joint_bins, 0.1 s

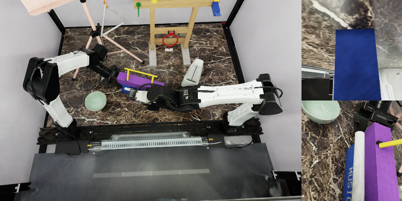R joints 86 89 69 -22 26 -13, 119 28 205, 49 63 -60, 86 -27 43, 29. L joints -25 105 68 -48 47 -97, 253 144 82, -26 -69 -67, 94 -35 0, 41. Camera -189 -3 878, 38 -1 -92, -4 -100 -1

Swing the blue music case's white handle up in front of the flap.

128 128 128 129 128 128 79 128 128 128 128 128 128 0
